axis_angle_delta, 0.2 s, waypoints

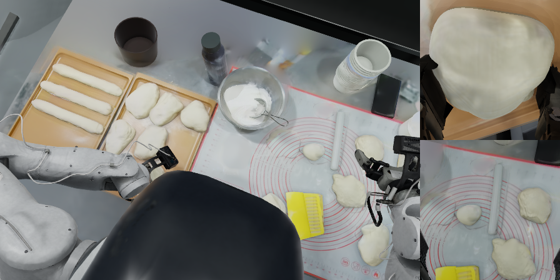R 455 -348 291, 78 21 -59, 25 -97 -2, 120. L 191 221 10, 6 -4 -100, -55 -84 0, 82. Camera 160 -5 1024, 23 9 -97, 36 -93 0

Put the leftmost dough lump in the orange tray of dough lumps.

left position: 0.0 0.0 0.0; gripper: 9.5
